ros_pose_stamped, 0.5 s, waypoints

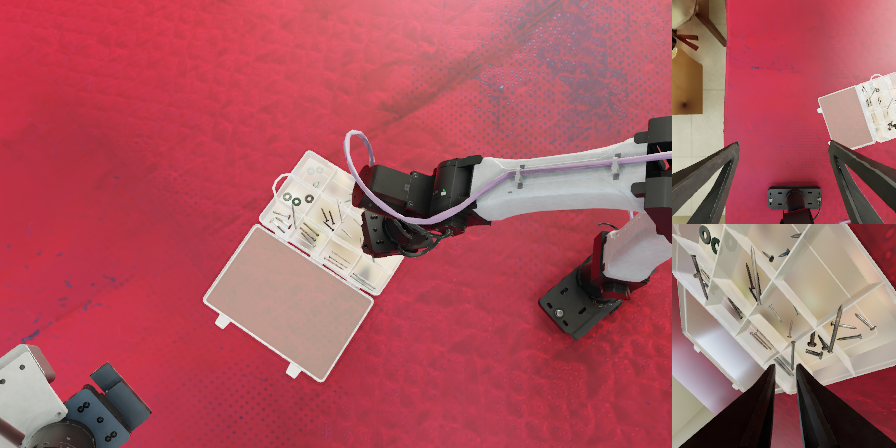R 261 -58 59, 16 33 -93, -42 -83 -37, 20. L 277 353 299, 44 -1 -90, 1 -100 2, 90. Camera 125 126 923, 23 -18 -96, -62 -79 0
right_pose: {position: {x: 0.2607, y: -0.0580, z: 0.0587}, orientation: {x: -0.955, y: 0.230, z: -0.040, w: 0.183}}
right_gripper: {position: 0.0199}
left_pose: {position: {x: 0.2772, y: 0.3528, z: 0.2986}, orientation: {x: 0.974, y: 0.007, z: 0.226, w: 0.006}}
left_gripper: {position: 0.0896}

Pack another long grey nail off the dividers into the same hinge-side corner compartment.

right_pose: {position: {x: 0.2605, y: -0.0598, z: 0.0388}, orientation: {x: -0.957, y: 0.224, z: -0.037, w: 0.180}}
right_gripper: {position: 0.0195}
left_pose: {position: {x: 0.2772, y: 0.3528, z: 0.2987}, orientation: {x: 0.974, y: 0.007, z: 0.226, w: 0.006}}
